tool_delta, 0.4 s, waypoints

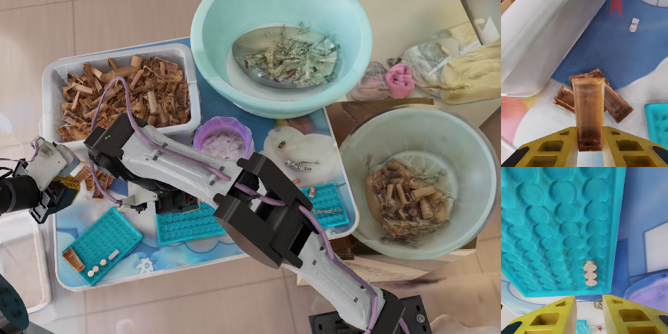R -110 806 277, 34 94 5, -15 0 99, 17. L -338 789 293, 46 77 44, 69 0 -72, 16. Camera 857, 0 92 38, 100 0 0

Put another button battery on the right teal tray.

R509501524500500500501 L500500500500500500495
